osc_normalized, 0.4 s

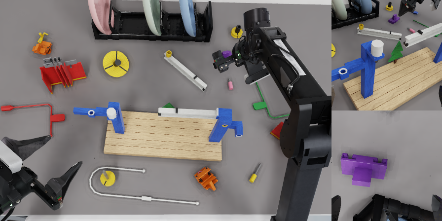R 537 -218 86, 44 17 -88, -45 89 -5, 75. L 167 189 273, 70 -60 -38, -61 -78 11, 86. Camera -5 9 853, 42 -4 -91, 0 -100 4

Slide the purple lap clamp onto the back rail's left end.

[0.065, -0.065, -0.071, 0.033, -0.023, -0.098, -0.75, 0.000, 0.000, 0.000, 0.000, 0.000, 0.000, -1.00]
